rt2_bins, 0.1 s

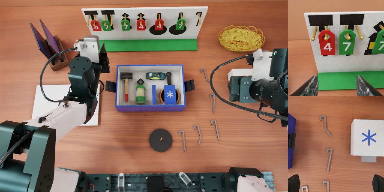R 279 -259 216, 50 2 -87, 3 -100 0, 81. L 444 189 167, 96 -5 -26, -5 -100 -1, 44. Camera 56 26 795, 32 1 -95, -1 -100 -1

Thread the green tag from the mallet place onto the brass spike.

0 128 128 128 128 128 128 41 139 122 124 128 119 127 134
